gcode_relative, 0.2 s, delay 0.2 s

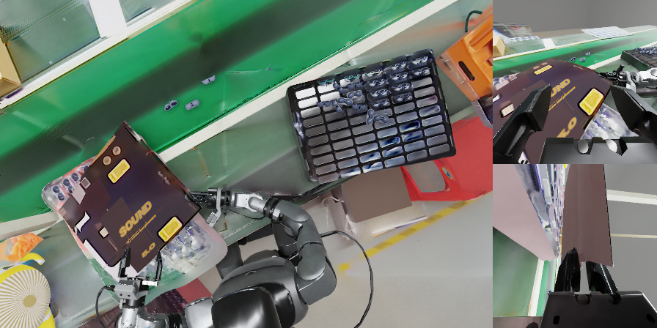R 270 136 96, 39 92 8, -10 -4 99, 10. L 164 276 203, 89 -39 -24, -40 -92 4, 80. Camera 287 -93 1032, 2 3 -100, -33 -94 -3

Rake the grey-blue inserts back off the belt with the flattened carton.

T1 G91 G1 X-0.2 Y0.1 Z-0.6 A0.1 B0.0 C-0.2 S0.0
